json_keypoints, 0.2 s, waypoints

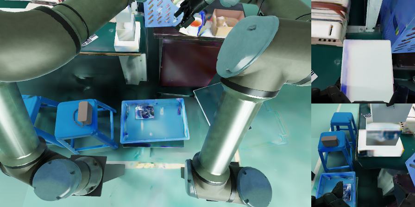R 735 -74 973, -3 64 -77, 100 4 0, 88. L 795 199 1010, 34 2 -94, 4 -100 -1, 74. Camera 53 14 1522, 38 -1 -92, 4 -100 2
{"right": {"points": [738.1, -151.5, 1065.2, 681.2, -76.4, 973.5, 788.7, -72.4, 973.1]}, "left": {"points": [753.7, 196.5, 1122.9, 796.9, 151.7, 1010.0, 793.2, 246.0, 1010.5]}}

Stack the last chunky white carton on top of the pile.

{"right": {"points": [738.2, -151.5, 1065.0, 681.2, -76.3, 973.4, 788.7, -72.4, 972.9]}, "left": {"points": [752.5, 196.1, 1117.8, 795.2, 159.5, 1004.8, 792.0, 237.7, 1005.4]}}
